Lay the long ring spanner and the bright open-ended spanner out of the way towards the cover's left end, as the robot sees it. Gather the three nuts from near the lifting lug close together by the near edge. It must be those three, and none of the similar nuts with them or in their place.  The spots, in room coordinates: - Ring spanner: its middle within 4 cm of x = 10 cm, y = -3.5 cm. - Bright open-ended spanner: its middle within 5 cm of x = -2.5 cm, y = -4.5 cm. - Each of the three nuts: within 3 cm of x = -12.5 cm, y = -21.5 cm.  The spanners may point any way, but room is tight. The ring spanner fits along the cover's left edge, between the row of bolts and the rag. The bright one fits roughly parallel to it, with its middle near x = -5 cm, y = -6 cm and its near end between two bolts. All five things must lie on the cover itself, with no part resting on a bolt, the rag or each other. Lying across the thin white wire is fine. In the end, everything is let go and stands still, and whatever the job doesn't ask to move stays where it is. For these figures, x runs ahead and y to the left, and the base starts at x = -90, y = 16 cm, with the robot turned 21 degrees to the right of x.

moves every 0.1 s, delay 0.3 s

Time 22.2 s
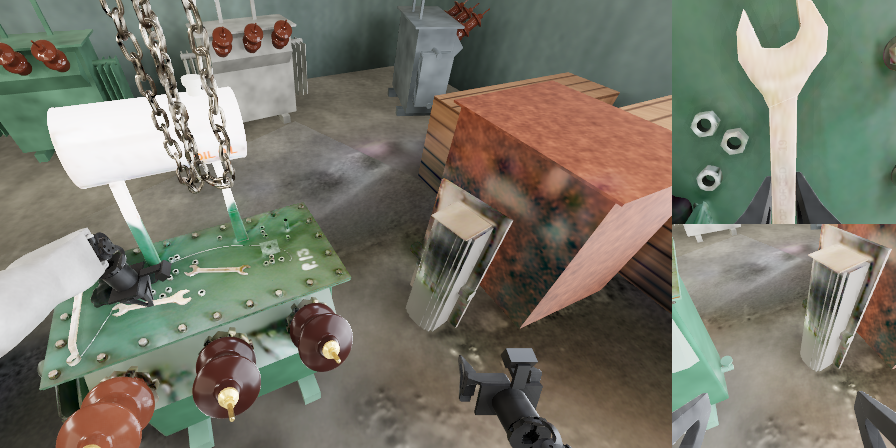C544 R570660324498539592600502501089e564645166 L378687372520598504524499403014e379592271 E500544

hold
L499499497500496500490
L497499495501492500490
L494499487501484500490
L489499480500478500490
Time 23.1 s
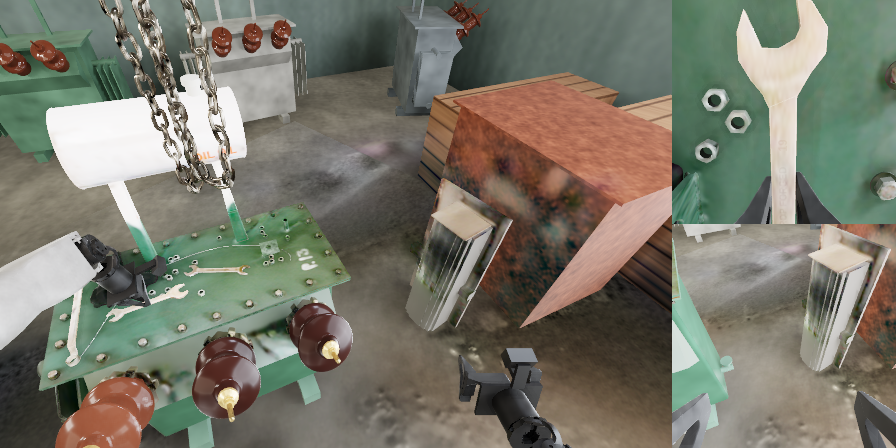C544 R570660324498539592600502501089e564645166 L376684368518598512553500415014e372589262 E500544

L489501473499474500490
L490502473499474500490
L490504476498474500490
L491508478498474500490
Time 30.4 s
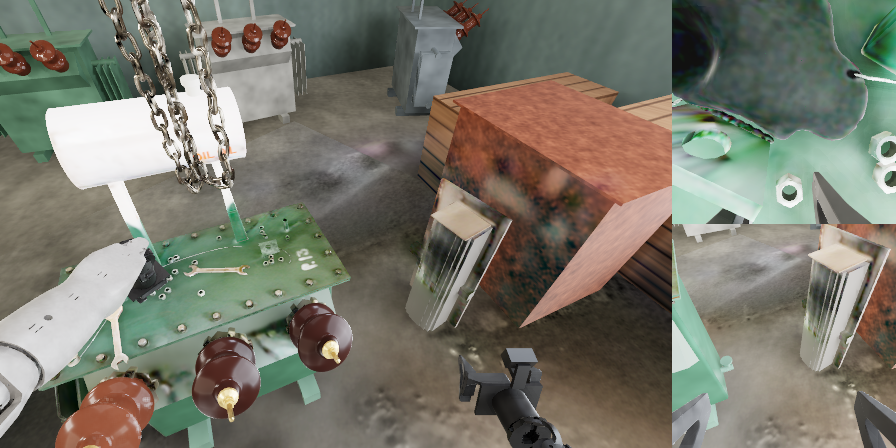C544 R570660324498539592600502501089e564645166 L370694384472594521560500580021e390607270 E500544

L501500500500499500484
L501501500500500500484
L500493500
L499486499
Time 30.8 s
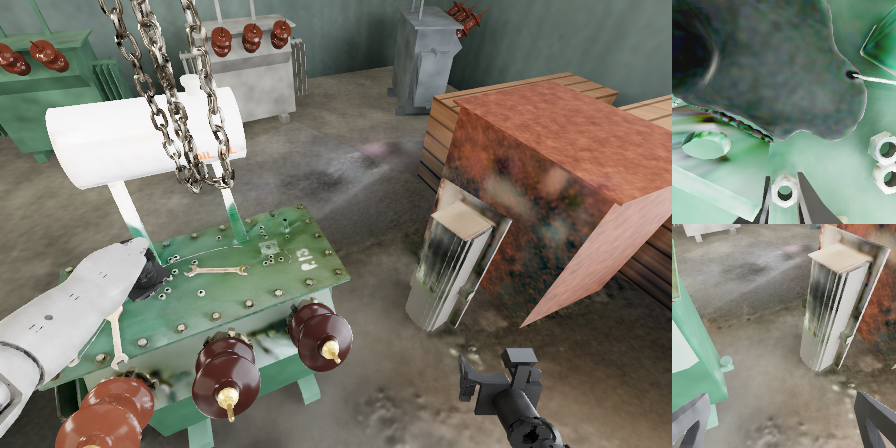C544 R570660324498539592600502501089e564645166 L371694384473594521560500580016e390607270 E500544

L498481500
L493480499
L490485499
L492493499
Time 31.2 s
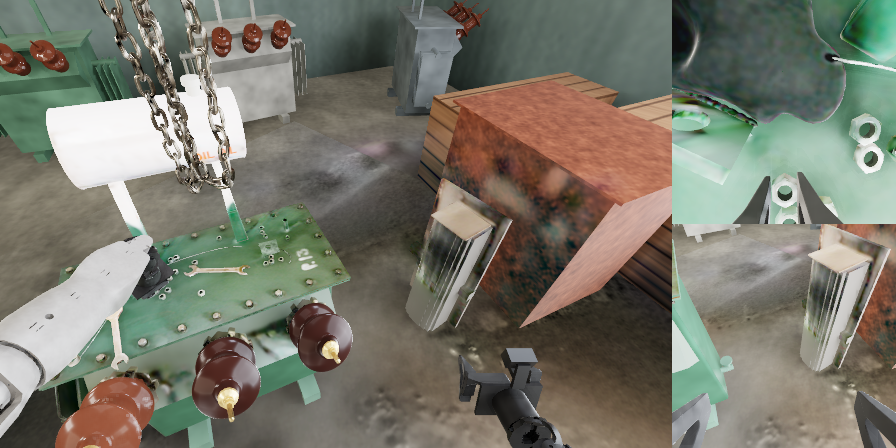C544 R570660324498539592600502501089e564645166 L375691385474594521561499579016e389607270 E500544

L495497499
L497498499
L497498500e501503498
L496498499
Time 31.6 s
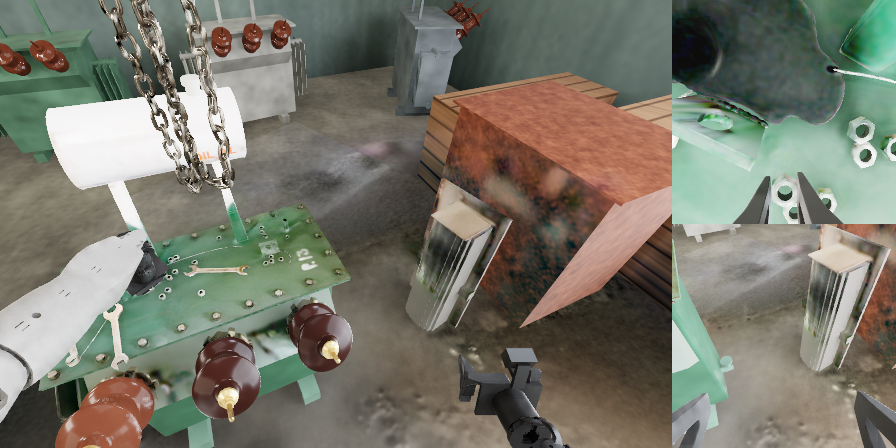C544 R570660324498539592600502501089e564645166 L372688384473594521561500580016e387606269 E500544

L498499499
L499502498
hold
hold
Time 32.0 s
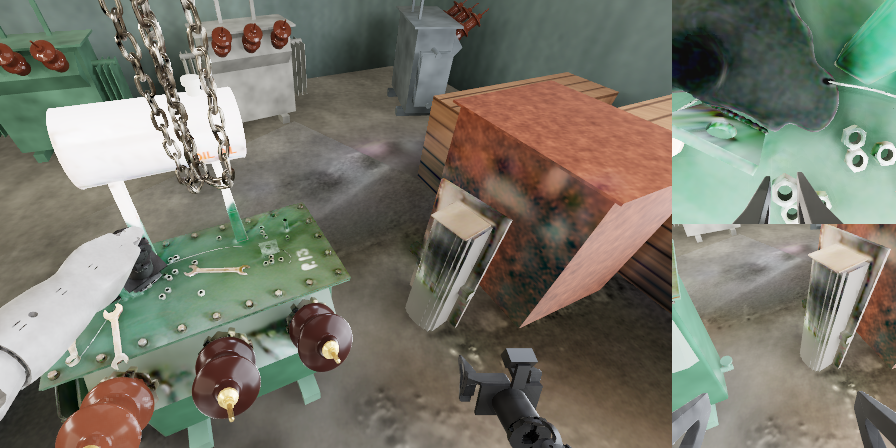C544 R570660324498539592600502501089e564645166 L371686385473594522560499580016e387606269 E500544

hold
hold
hold
hold
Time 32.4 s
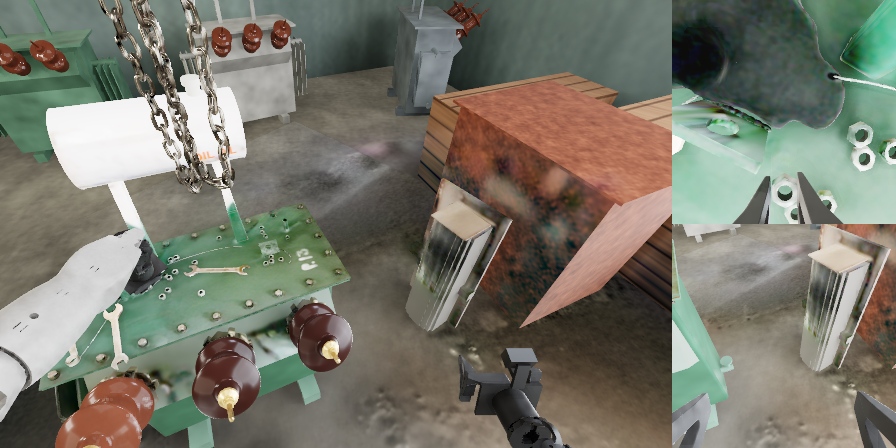C544 R570660324498539592600502501089e564645166 L371687384473594521560499580016e387606268 E500544

L504500498500503500490
L508500497500506500490
L517500494500514500490
L520498492500519500490
L522498488500523500490
L524498488500524500490
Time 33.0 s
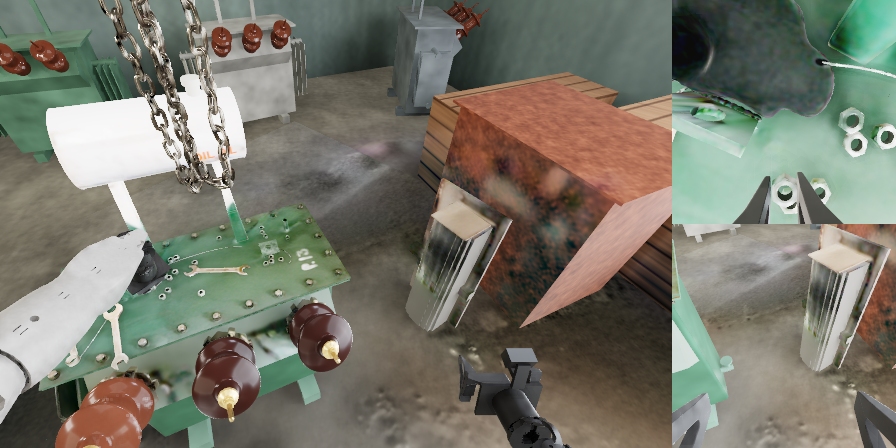C544 R570660324498539592600502501089e564645166 L376687384476594524568499574016e385606266 E500544

L525498488500524501490
L527498489500524501490
L528498489500524500490
L528497489500524500490
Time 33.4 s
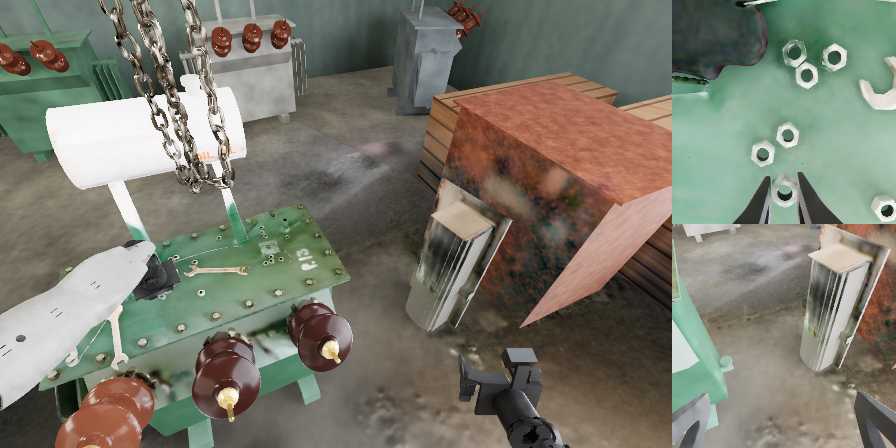C544 R570660324498539592600502501089e564645166 L386687380484594530587499550016e380604261 E500544

L521501491500520500490
L516504495501516500490
L509507499501509500490e498492505
L504510500500504500490e500493507
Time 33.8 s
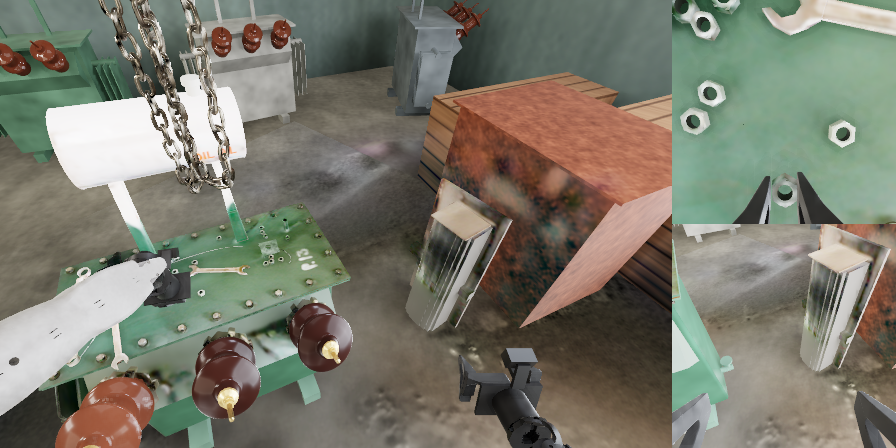C544 R570660324498539592600502501089e564645166 L399688375496594533599499514016e376601258 E500544

L500505504
L498499508
L500500505
L503502502
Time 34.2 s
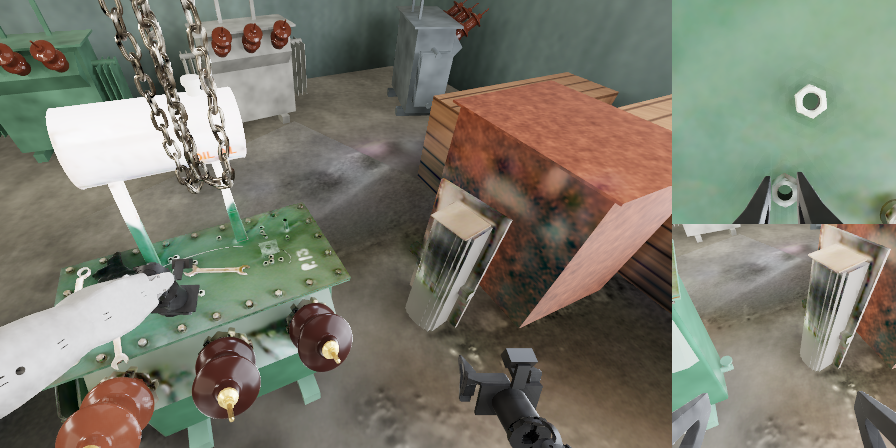C544 R570660324498539592600502501089e564645166 L402693372499595532600500505016e375599259 E500544

L503501502501500500514
L503500502501500500513e499495503
L503499502501500499512e499495503
L501496503
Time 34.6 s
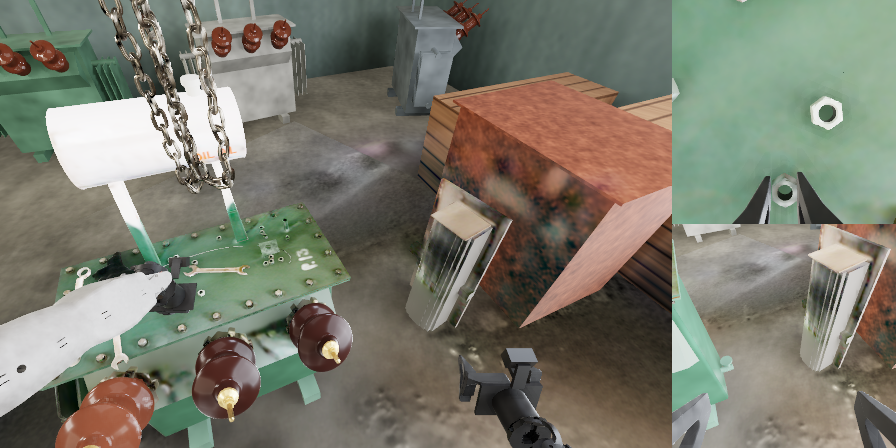C544 R570660324498539592600502501089e564645166 L400693374498594533600500505016e376599259 E500544

L501498502
hold
L501501499
L500500500
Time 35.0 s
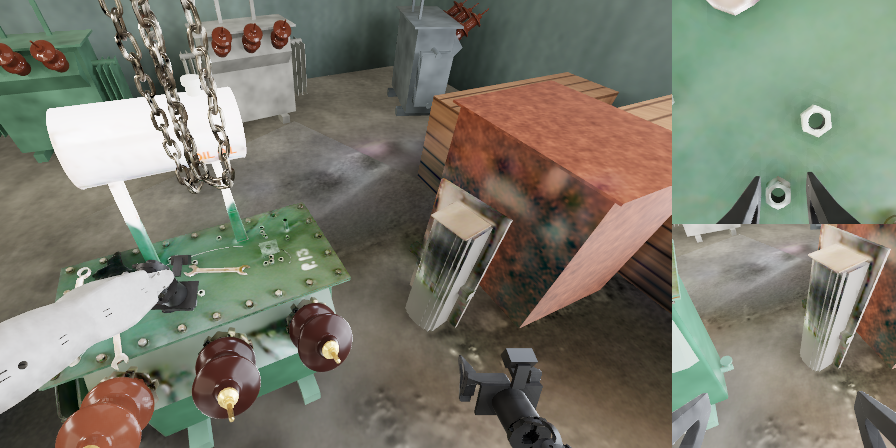C544 R570660324498539592600502501089e564645166 L401692375499594535600500506028e376598260 E500544

hold
hold
hold
hold
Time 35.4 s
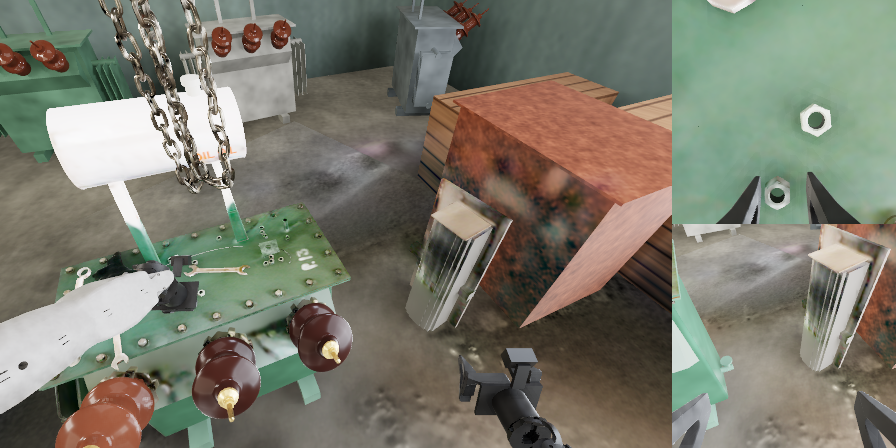C544 R570660324498539592600502501089e564645166 L401693375499594534600499505028e376598260 E500544

L498495503
L497490507
L495481507500502501500
L493475504500504501500
L485474504500512500500
L475478505500518501500e487473502
L461483508500523503506e489470507
L459483511501527502506
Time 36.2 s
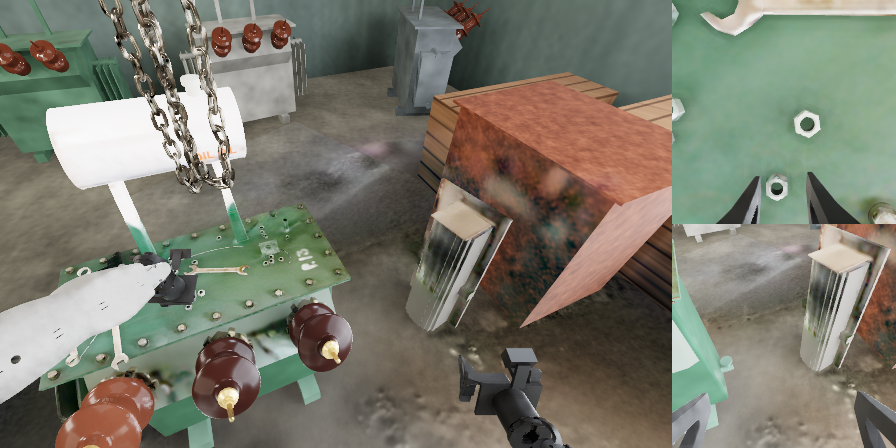C544 R570660324498539592600502501089e564645166 L402685377505594535600497495028e374594261 E500544

L458483514502530502506
L458485514501531501500e501481516
L463492512501525501500e505489516
L470501509500519502500e509498515
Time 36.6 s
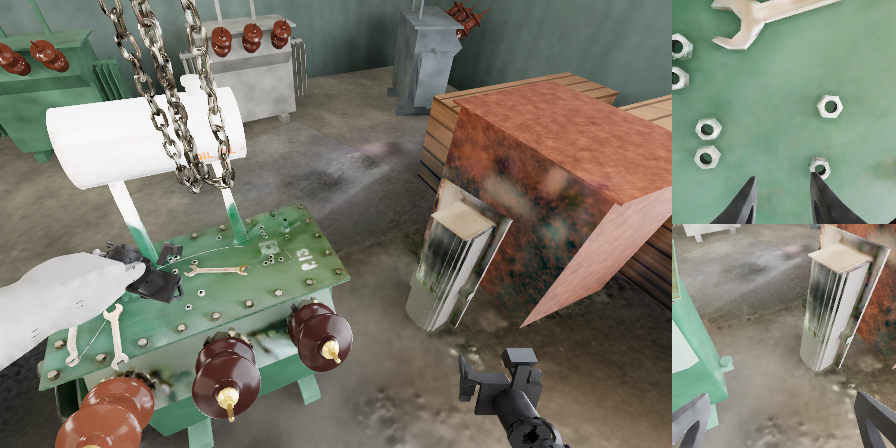C544 R570660324498539592600502501089e564645166 L392683378513594531594498465034e371587263 E500544

L488505508501508502500
L505510504
L509512502
L503513500
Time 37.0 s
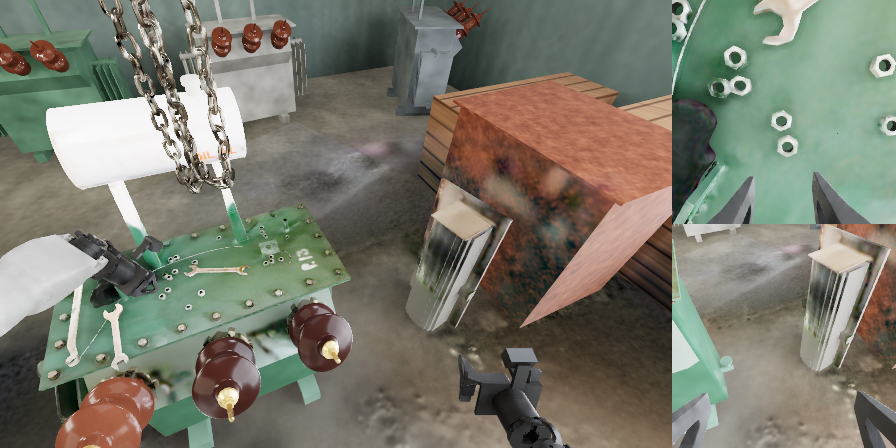C544 R570660324498539592600502501089e564645166 L378682380518594528583501444035e373584267 E500544

L500508500
L500504500
hold
hold
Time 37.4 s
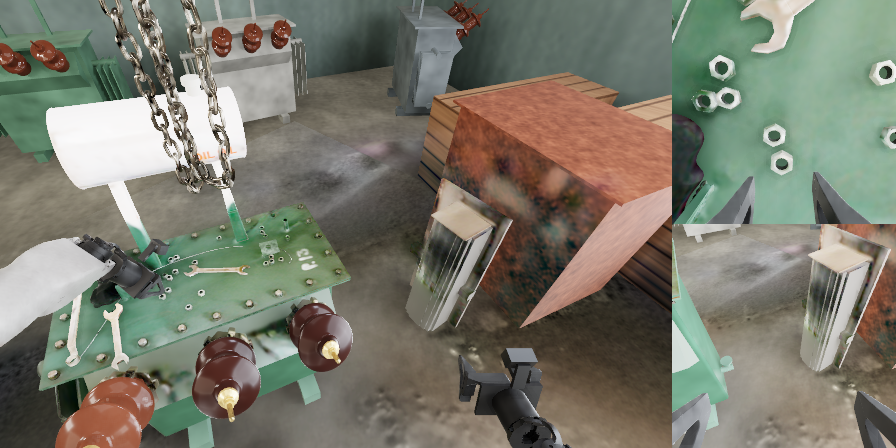C544 R570660324498539592600502501089e564645166 L380686381520594528582500443035e374586268 E500544

hold
L501505501
L501510501
L501517500
L501520500
L502516500
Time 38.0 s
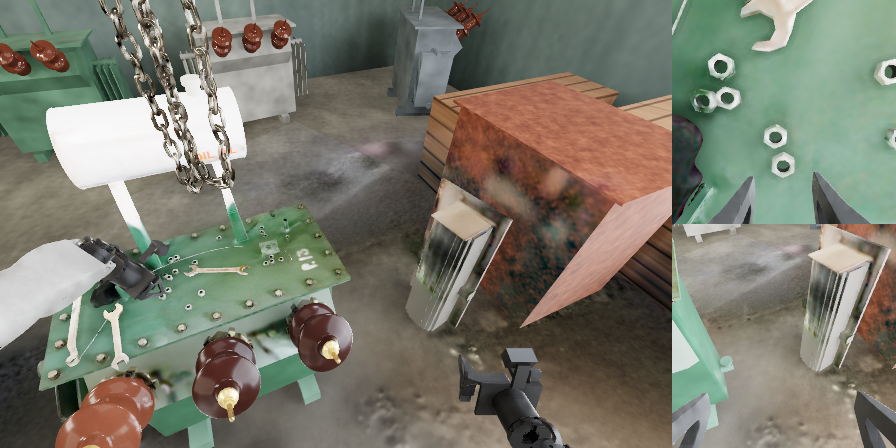C544 R570660324498539592600502501089e564645166 L380686381519594528582500443035e375587269 E500544

L502511499
L501506499
L499503500
L499502499
